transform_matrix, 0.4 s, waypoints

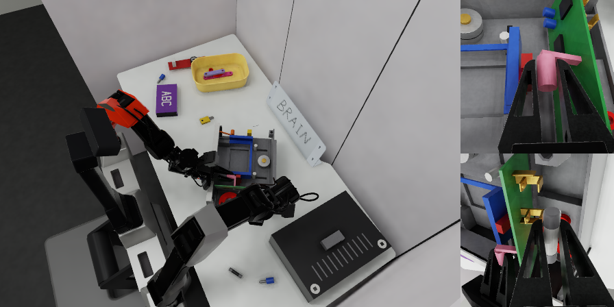R 363 -237 159, 28 46 -85, -48 -70 -53, 9. L 326 -112 137, 79 -48 -38, -52 -86 -1, 14. Camera 107 -571 1157, 23 45 -86, 90 -45 0
right matrix: 0.834 -0.478 0.276 0.363 -0.552 -0.698 0.457 -0.237 -0.026 -0.533 -0.846 0.159; gripper: 0.009
left matrix: 0.319 -0.517 0.794 0.326 -0.199 -0.856 -0.477 -0.112 0.927 -0.006 -0.376 0.137; gripper: 0.014

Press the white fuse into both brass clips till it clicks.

right matrix: 0.853 -0.436 0.288 0.374 -0.522 -0.701 0.486 -0.221 -0.010 -0.565 -0.825 0.156; gripper: 0.000
left matrix: 0.318 -0.517 0.795 0.326 -0.196 -0.856 -0.478 -0.112 0.927 -0.004 -0.374 0.137; gripper: 0.001
